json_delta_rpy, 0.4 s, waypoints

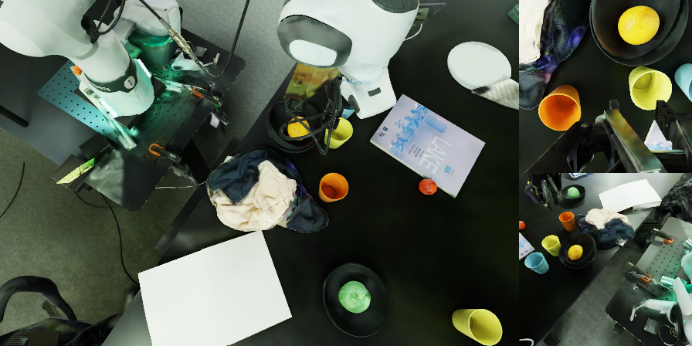R 543 176 239, 1 6 -100, -17 98 6, 40. Camera 577 -191 835, -16 25 -95, 84 54 0

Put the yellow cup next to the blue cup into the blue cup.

{"arm": {"position": {"x": 27.3, "y": 30.4, "z": -106.2}, "rotation": {"roll": 4.3, "pitch": 2.4, "yaw": -2.9}, "grip": 0.45}}
